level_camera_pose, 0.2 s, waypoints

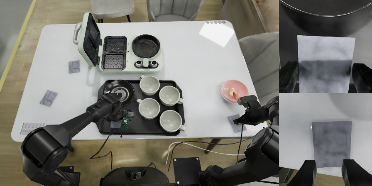R 467 792 237, -4 100 7, 98 3 22, 29. L -112 798 254, 0 100 6, 100 0 -1, 62. Camera 856, -1 90 44, 100 1 0
R617698309496600507598503522029 L472699314500600506600500499062

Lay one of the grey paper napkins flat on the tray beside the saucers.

R619700310499600507598500521030 L472700314500600507600500498058
